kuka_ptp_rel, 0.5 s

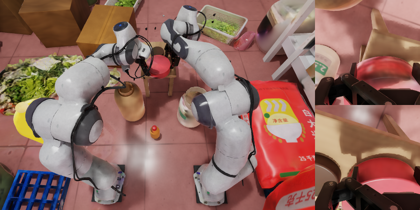R joints 30 24 -17 -85 23 104 -105, 622 -55 302, -10 25 -96, -93 -36 0, 88. L joints -22 3 5 -114 -15 126 60, 570 76 304, 9 -25 -96, 94 33 0, 88. Camera -83 -12 1107, 46 2 -89, 1 -100 -2

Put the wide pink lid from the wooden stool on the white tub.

R: PTP_REL {A1 -0.23, A2 0.01, A3 0.31, A4 0.01, A5 -0.12, A6 0.06, A7 0.07}
R: GRIP(88.4)
L: PTP_REL {A1 -0.10, A2 0.11, A3 0.11, A4 0.10, A5 -0.03, A6 0.00, A7 0.01}
L: GRIP(88.4)
